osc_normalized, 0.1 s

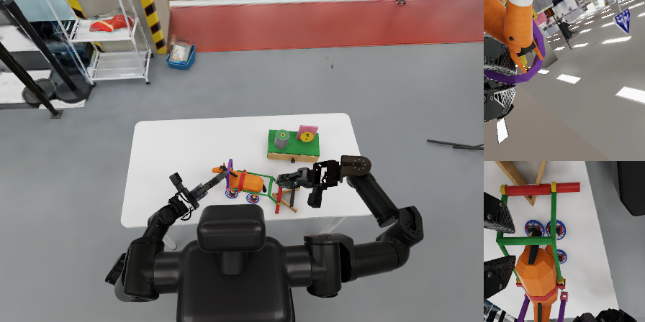R 393 -195 155, 16 69 -71, 17 69 71, 30. L 412 34 226, 41 -82 41, -58 11 81, 13. Camera -96 -15 1280, 47 -2 -88, -3 -100 0

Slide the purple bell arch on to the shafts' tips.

[0.000, 0.000, 0.000, 0.000, 0.000, 0.000, 0.35, -0.003, -0.011, 0.000, 0.002, -0.002, -0.003, 1.00]
